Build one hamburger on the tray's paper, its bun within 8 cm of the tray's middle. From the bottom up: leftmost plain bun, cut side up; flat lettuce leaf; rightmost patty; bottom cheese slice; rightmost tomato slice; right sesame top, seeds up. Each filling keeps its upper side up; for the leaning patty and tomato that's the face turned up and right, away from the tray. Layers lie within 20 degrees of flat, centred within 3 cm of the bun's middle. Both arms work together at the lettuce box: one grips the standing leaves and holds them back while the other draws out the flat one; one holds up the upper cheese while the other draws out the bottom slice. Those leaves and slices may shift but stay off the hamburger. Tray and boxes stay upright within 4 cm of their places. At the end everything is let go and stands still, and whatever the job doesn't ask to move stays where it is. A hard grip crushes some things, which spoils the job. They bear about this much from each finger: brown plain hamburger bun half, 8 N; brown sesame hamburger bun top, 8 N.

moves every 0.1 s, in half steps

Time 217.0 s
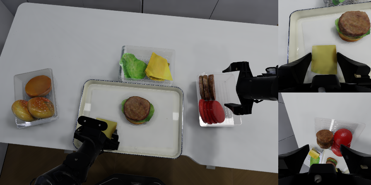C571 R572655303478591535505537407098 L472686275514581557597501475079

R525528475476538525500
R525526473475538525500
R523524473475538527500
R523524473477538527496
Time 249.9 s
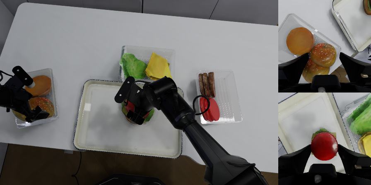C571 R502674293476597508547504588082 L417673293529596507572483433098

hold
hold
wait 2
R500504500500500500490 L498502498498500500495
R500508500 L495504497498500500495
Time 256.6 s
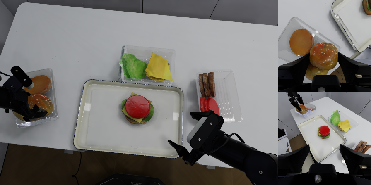C571 R532646270444570544564503577096 L417670293527596512572488432082

L504464501510500500500
L504464501510500500500
L502474500506500499500
L502484498
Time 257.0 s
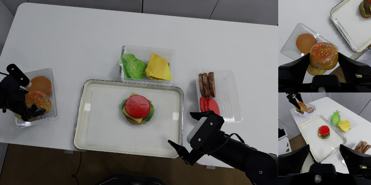C571 R532646270444570544564503577096 L417666293526595517573492432082

L502492498
L500494498
L502494498
L502494498
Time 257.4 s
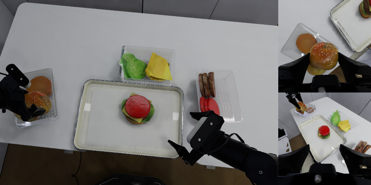C571 R532646270444570544564503577096 L417666293526595517573492432082

L500494500
L500496500
hold
hold
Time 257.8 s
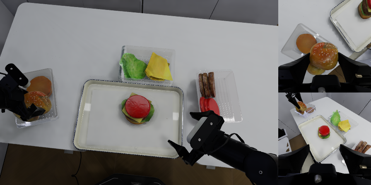C571 R532646270444570544564503577096 L417665293527595517572491432082

hold
L509474502514498507500
L515450505525494513500
L534440507536492517500
L553448508538492519500
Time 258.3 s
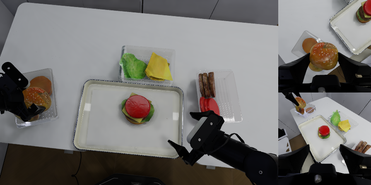C571 R532646270444570544564503577096 L421656293521593531574506432082

L568474505533496514500
L576492503530496508500
L576504503527496505500
L576506505527498501500
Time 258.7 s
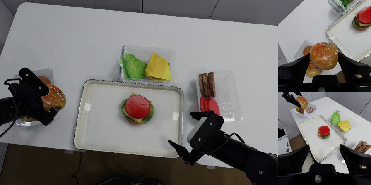C571 R532646270444570544564503577096 L435654293517587546573520435082

L578506505528500496500
L579504507529500494500
L581502506529500490500
L583500506528502486500
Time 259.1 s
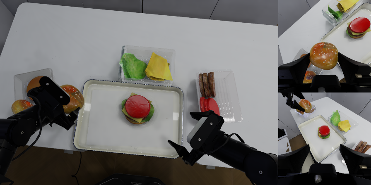C571 R532646270444570544564503577096 L449655293521579557573526437082

L583500506525504485500
L585500505523504481500
L587498505522504479500
L585498505522504477500
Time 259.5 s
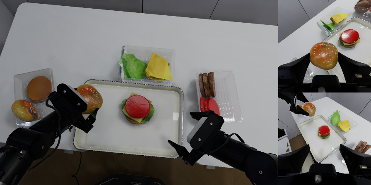C571 R532646270444570544564503577096 L463655293531570565574525437082

L587498505520506476500
L589502505517506474500
L586506503513506473500
L588512501511506471500
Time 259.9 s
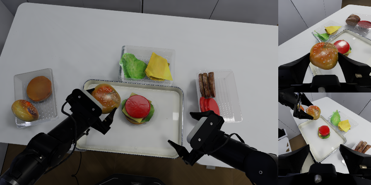C571 R532646270444570544564503577096 L477655293542559569575520437082

L590516500508506468500
L580516500504504471500
L573528500500502467500
L569538498498502468500
